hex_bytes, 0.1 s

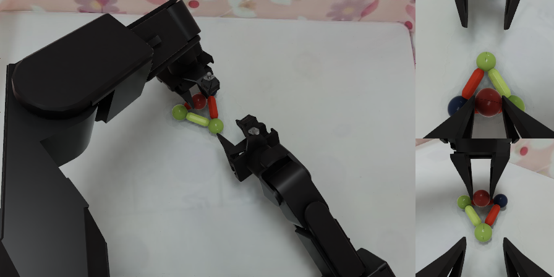R 98 714 190, -50 54 68, 80 -1 60, 45. L 33 734 265, 35 83 -44, -78 -1 -63, 33. Camera 790, 7 97 24, 100 -7 0

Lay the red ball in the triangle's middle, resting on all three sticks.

8008008008008008008AB7EA806819800800800C43
